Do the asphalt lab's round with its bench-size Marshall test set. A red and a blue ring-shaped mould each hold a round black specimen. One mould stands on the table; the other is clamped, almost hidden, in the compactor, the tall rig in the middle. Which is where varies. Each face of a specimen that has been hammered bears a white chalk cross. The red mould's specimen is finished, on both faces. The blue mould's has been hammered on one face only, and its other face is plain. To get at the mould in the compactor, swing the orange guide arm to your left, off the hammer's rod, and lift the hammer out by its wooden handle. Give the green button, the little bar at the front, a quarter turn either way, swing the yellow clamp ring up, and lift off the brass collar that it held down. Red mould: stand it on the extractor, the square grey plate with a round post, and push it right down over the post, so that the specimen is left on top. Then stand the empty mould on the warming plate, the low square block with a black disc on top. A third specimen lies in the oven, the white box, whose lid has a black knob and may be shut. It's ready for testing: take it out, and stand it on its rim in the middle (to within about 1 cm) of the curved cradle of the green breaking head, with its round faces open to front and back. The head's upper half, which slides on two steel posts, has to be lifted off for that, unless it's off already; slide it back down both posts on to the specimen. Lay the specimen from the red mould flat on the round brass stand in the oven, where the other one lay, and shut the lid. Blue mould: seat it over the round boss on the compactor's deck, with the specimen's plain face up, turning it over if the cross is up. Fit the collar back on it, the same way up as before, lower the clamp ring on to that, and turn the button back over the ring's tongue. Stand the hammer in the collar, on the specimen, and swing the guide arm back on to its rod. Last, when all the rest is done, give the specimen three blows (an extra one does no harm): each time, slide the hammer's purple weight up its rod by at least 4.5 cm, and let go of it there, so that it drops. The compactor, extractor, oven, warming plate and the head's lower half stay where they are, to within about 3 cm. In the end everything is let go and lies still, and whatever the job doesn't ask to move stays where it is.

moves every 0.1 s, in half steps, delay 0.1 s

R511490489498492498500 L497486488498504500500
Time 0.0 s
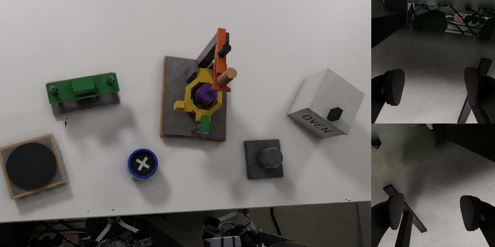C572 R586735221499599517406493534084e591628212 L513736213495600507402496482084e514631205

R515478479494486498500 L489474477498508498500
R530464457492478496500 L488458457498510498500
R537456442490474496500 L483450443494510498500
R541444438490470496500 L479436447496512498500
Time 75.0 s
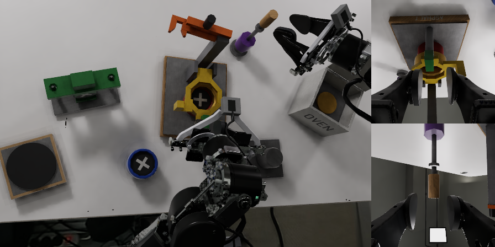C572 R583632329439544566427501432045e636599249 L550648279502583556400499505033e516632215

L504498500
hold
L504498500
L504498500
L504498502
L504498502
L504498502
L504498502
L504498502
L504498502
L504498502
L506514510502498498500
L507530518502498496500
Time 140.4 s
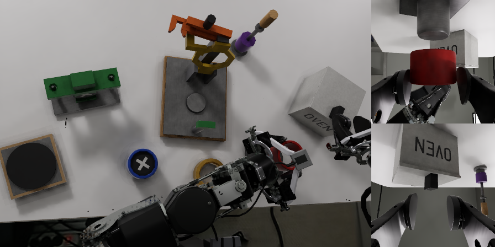C572 R623643287501557582400502500044e637603194 L596650266583543535461500592062e504631227

hold
R484488497502486502500 L470500499498496502490
R466476496506472502500 L438502495498492504490
R446458493508452504500 L392508493498486506490
R436448491510440504500 L362514487496482506490
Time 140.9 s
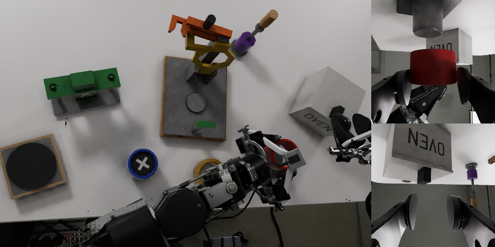C572 R617638287485554583402500482044e640600194 L587648266582543539458500591062e496628223

R446448495510444502500 L344516488496478506490
R456458500510454500500 L340518486496478508490
R468474498506468500500 L339520484496478510490
R478484499502480502500 L339520484496478508490
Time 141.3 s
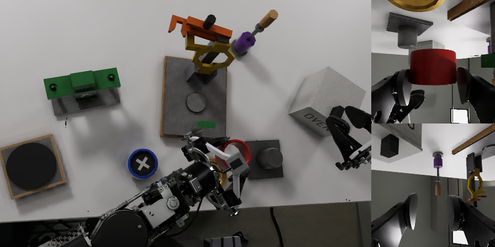C572 R607629286457548577413501451044e645593197 L558649265575544550444500583062e476619213

R484490497500486502500 L337524484496476510490
R488492499502488502500 L335528484494474510490e425404446
R492496500500492502500 L335528482494474510490e436402455
L333530480494474510490
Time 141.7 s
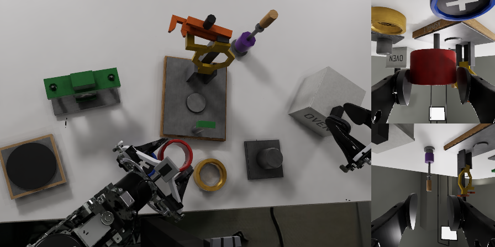C572 R605627286451547574417501445044e647592199 L529651265565544562430501572062e461602204

L335528478494474510490
R498504498 L335524480495474512490
R498504498 L337522480496472510490
L341520480494468508490
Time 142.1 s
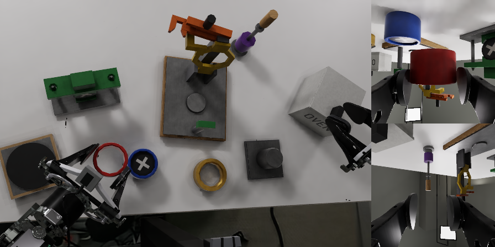C572 R605627286451547574417501444044e647591199 L499653263551545573417500557062e453587201

Re506490504 L347518481494466508490
Re508488504 L353514483496466508490
L389524487498474506490
L422534492500482504490
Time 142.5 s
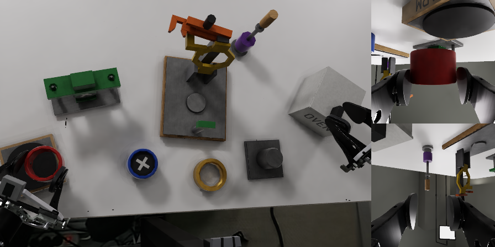C572 R605627286450547573418501443044e648590200 L472656261532548582407499537062e452582201

L464540494500490502490
L488542497498496504490
L498534498
L494526496e513526489
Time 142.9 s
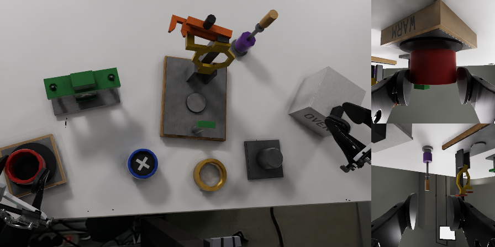C572 R605627285450547573417500444044e648590200 L469662260529548583406499533062e454587199

L492516496
L492512492
L492512490496500504490
L493512488494500504490
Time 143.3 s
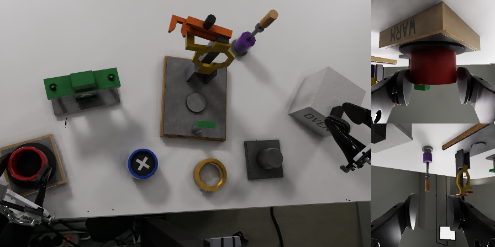C572 R605627285450547573417500444044e648590200 L469663261529546584406499533062e455590198

L492512490494498504490
L492512490494500504490
L493512488494500504490
L492512490494500504490
L492512490494500504490
L492512490494500504490
L493512488494500504490
L493512488494500504490
L494510490
L494510490
L494510490496500502518
L494510490494500502518
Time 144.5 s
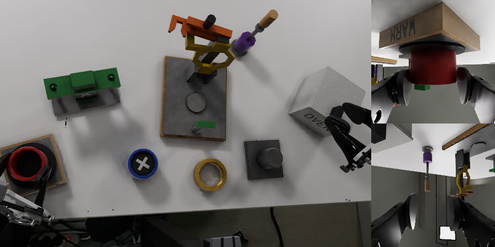C572 R605627285450547573417500444044e648590200 L469663261529546584406499533065e455590198

L494510492496498504514
L494508492
L494510490
L496510490
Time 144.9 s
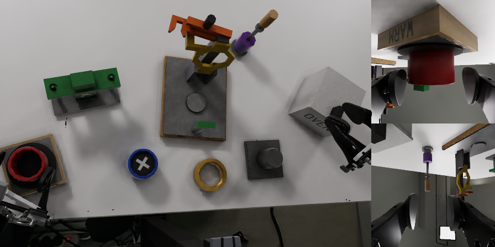C572 R605627285450547573417500444044e648590200 L469663261529546584406498533078e454588198

L496508490
L495478488
L493448486496502504500
L507436526490514508500
L519440569483522511500
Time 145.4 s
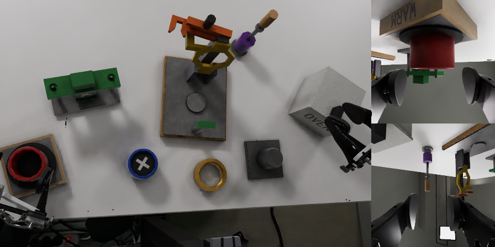C572 R605627285450547573417500444044e648590200 L469656262529549582406499534078e452583200

L557472565477532519500
L586504538471538525500
L610534495465538524500
L617546474467534522500
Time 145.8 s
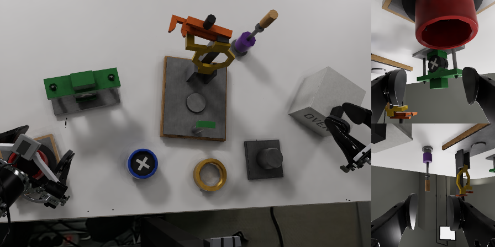C572 R605627285450547573417500444044e648590200 L484655269537570561417495556078e451581206

L628542462469528519500
L634534464473524515500
L623518474482518507500
L607508481488510505500
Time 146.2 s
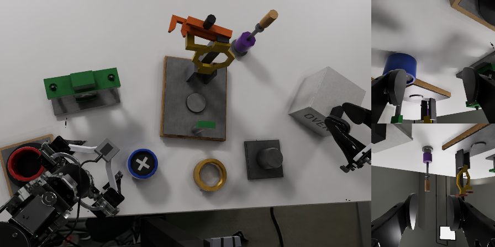C572 R605627285450547573417500444044e648590200 L507662261536585539429498570078e455595207

L575502488492506504500
L557500489496504500500
L528502493
L520504491496502502500
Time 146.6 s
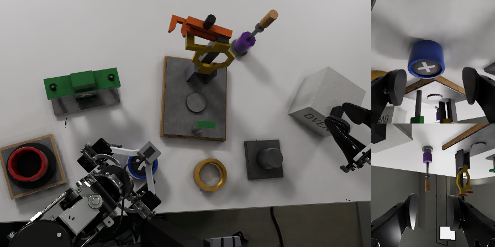C572 R605627285450547573417500444044e648590200 L518662260536586536431499572078e460604209

L508506492
L504504496
L498506494
L498506494
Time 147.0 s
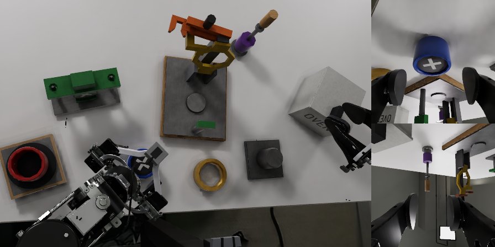C572 R605627285450547573417500444044e648590200 L520662260536586536431499572078e462606209

L498506494
L498506494
L498508494
L498508492
L496508492
L496506494
L496508492
L496508494
L496508494
L506526498496498502500
L514546505494498502500
L514548501494498502500
L510538494496500500500
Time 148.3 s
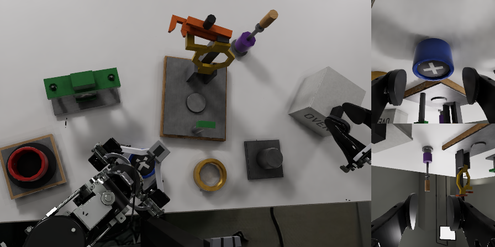C572 R605627285450547573417500444044e648590200 L522667261536587535430500572078e464609210

L504530490
L498528490
L498520490496500502467
L498514490496500502467
